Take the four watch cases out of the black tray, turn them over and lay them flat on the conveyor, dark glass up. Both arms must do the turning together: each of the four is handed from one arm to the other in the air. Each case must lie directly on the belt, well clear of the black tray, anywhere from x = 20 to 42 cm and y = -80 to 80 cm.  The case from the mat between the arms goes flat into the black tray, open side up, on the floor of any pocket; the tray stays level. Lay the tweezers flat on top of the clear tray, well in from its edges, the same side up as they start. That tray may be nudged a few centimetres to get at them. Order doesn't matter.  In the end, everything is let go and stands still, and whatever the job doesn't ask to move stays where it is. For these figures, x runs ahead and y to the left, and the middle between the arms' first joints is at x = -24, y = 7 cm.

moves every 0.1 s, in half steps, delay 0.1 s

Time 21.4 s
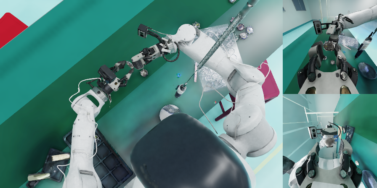C580 R490771332410500456500600501064e600748307 L489771330569500572572500431034e450744210

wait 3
R496500495
R495500494
R491500488
R490500487
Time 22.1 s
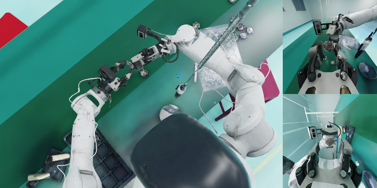C580 R490771331410500456500600501064e600748306 L489771330569500572572500431034e450744210

R490500487
R492500491 Le487490500
R496500495499500502460 Le487490500
R500500497499500502460
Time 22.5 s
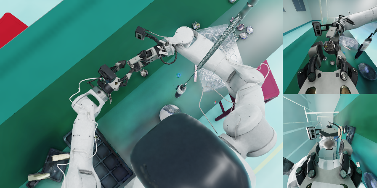C580 R488771329410500456500600501058e600748306 L489770330569499572572500431034e450743210

R500500500500500500460
R500500500500500500460
R500500500500500500460
R500500500500500500460
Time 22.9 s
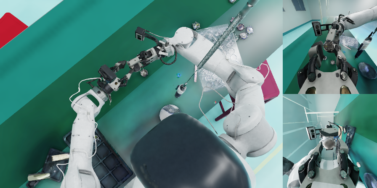C580 R488771329410500456500600500043e599748306 L489771330569500572572500431034e449743210

L499498502500498500532
L499498502500498500532
L500500500500500500528
L501502498500500500509
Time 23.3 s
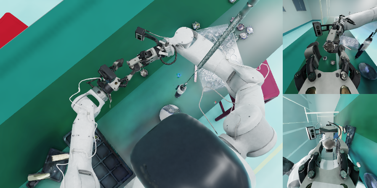C580 R488771329410500456500600500043e599748306 L489770331569500573573500431060e449743210

hold
hold
hold
hold
